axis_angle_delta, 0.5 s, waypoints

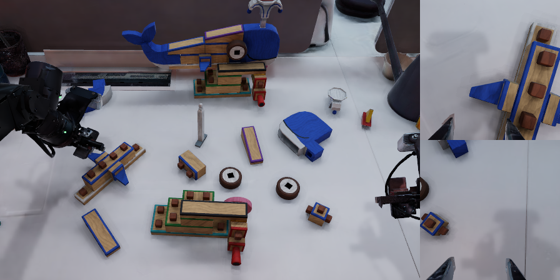R 343 -335 167, 57 5 -82, 10 -99 0, 40. L 497 275 96, 40 -12 -91, -38 -93 -4, 40. Camera 6 2 707, 64 0 -77, 1 -100 1

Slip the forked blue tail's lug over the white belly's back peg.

right position: 0.0 0.0 0.0; rotation: -0.69 -0.20 -0.70 0.1; gripper: 3.9
left position: 9.9 5.0 -1.3; rotation: -0.11 -0.51 0.86 28.7; gripper: 3.9
